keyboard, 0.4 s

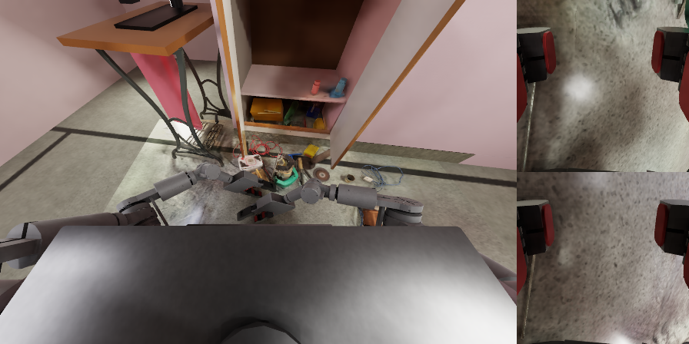R -62 873 231, -65 75 -10, -75 -66 -5, 106. L 51 874 402, 67 73 9, 74 -68 -1, 106. Base. Camera 931, 0 84 54, 100 0 0

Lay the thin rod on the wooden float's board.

R> a1 L> d1 s4
